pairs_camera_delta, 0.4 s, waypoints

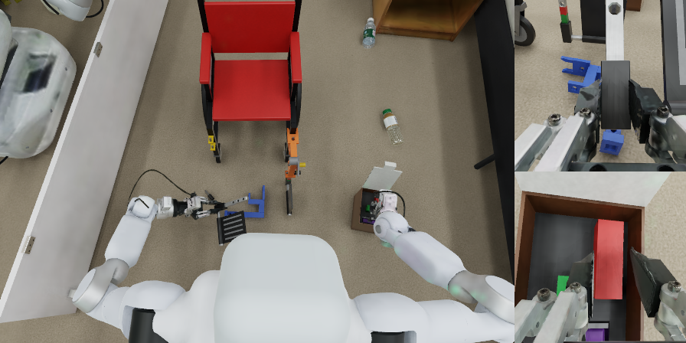R 483 121 1356, 22 -18 96, 97 8 -21, 29. L -136 136 1326, 92 1 38, 13 93 -34, 22. Camera 1440, 0 -35 -94

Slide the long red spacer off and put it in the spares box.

R: position x=-2 y=-7 z=-27 rotation rx=-1.1 ry=-6.7 rz=-13.4 grip=+5 | L: position x=+0 y=+0 z=+0 rotation rx=+0.1 ry=-0.1 rz=+0.1 grip=-22
